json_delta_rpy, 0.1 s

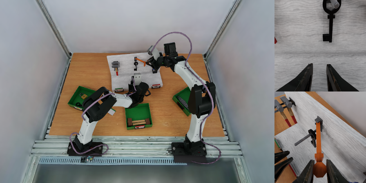R 490 -67 218, 45 69 -57, 83 -55 0, 18. L 431 19 108, 96 14 -26, 14 -99 -3, 22. Camera -156 5 951, 50 0 -86, 0 -100 1

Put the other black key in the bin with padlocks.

{"left": {"position": {"x": 0.7, "y": -1.1, "z": -0.6}, "rotation": {"roll": 0.2, "pitch": -0.1, "yaw": -0.2}, "grip": 0.24}}
